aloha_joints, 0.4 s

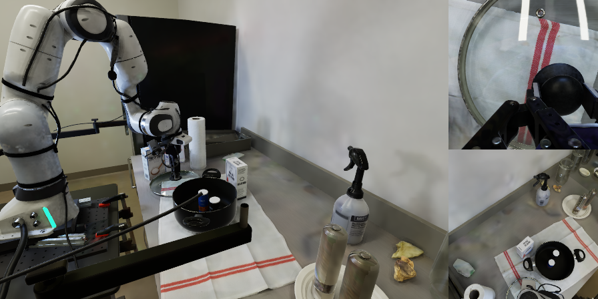R joints 12 22 7 -141 -14 163 32, 440 169 63, 0 -1 -100, 0 100 -1, 46. Camera 258 -797 564, 38 85 -36, 91 -41 0
[0.204, 0.386, 0.122, -2.460, -0.252, 2.844, 0.560, 0.52]

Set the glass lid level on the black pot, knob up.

[0.176, 0.318, 0.154, -2.489, -0.216, 2.805, 0.526, 0.07]
